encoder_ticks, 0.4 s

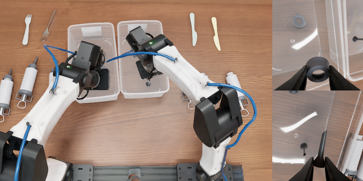R joints 34 116 95 -65 16 14, 367 -69 106, 21 -19 -96, 28 -93 24, 18. L joints -17 88 62 -43 10 -18, 317 116 119, 28 -28 -92, -7 -96 27, 32. Camera 22 35 892, 32 -4 -95, -1 -100 4
2432,3367,3133,1313,2228,2204,18,1852,3051,2748,1564,2164,1841,32

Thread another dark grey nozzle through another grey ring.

2464,3239,3189,1271,2247,1965,11,1818,2835,2587,1748,2171,1865,25
